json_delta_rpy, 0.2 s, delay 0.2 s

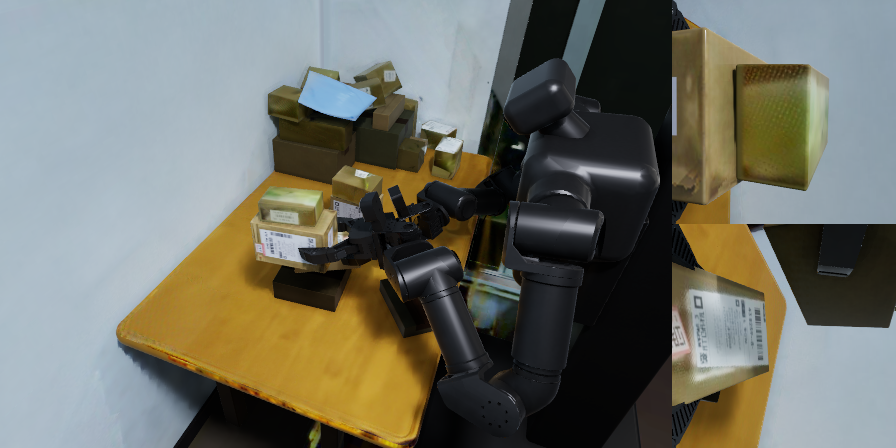R 460 74 119, 82 46 -34, 49 -87 0, 97. L 482 197 234, 95 9 -29, 8 -100 -4, 91. Camera 108 913 906, 31 -73 -61, -92 -39 0

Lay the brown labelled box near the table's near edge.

{"right": {"position": {"x": -46.1, "y": -23.7, "z": 0.9}, "rotation": {"roll": 0.0, "pitch": 0.2, "yaw": 0.7}, "grip": 0.77}, "left": {"position": {"x": 0.5, "y": -3.3, "z": -2.1}, "grip": 0.72}}
